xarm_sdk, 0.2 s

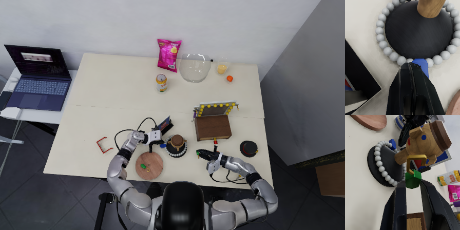R 256 -86 113, 31 90 -32, 64 5 76, 15. L 316 102 33, 7 -77 -63, -99 -13 5, 0. Camera 56 42 1001, 40 2 -92, 7 -100 1
right.set_servo_cartesian([256.3, -86.4, 113.0, 112.4, -34.4, 148.1])
right.set_gripper_position(157)
left.set_servo_cartesian([316.2, 102.0, 33.5, 175.0, -50.6, -78.7])
left.set_gripper_position(0)

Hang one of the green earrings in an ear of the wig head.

right.set_servo_cartesian([256.4, -86.6, 113.0, 112.5, -34.3, 148.0])
right.set_gripper_position(0)
left.set_servo_cartesian([299.5, 100.9, 24.3, 174.5, -47.4, -78.4])
